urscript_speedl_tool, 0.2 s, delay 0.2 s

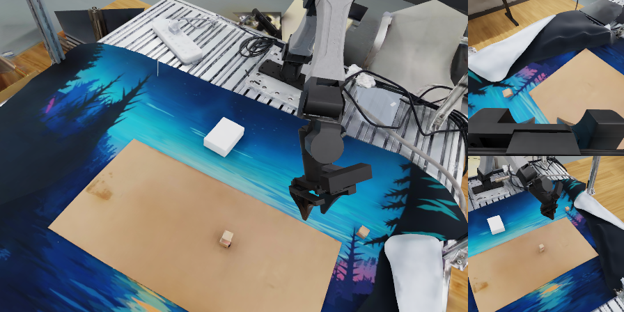R 240 620 332, 26 72 -64, -93 0 -37, 45. Camera 680, 8 79 60, 99 -10 0

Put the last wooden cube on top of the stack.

speedl(in_tool([0.038, -0.113, 0.073, 0.28, 0.01, -0.26]), a=5)
rq_move(98)
